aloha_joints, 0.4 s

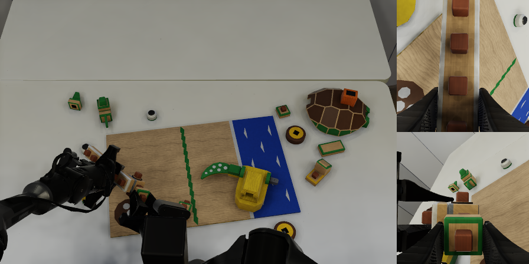R joints 79 125 -61 66 -63 11, 253 120 123, 90 41 -17, 22 -73 -65, 30. L joints -21 81 -36 4 10 -87, 317 191 112, 58 -22 -79, 69 -37 61, 31. Camera -239 -34 1082, 58 3 -82, 6 -100 0
[-0.373, 1.417, -0.624, 0.061, 0.175, -1.525, 0.31, 1.387, 2.173, -1.065, 1.148, -1.099, 0.200, 0.30]

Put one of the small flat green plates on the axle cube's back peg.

[-0.372, 1.417, -0.624, 0.061, 0.174, -1.525, 0.00, 1.361, 2.169, -1.070, 1.132, -1.078, 0.219, 0.00]
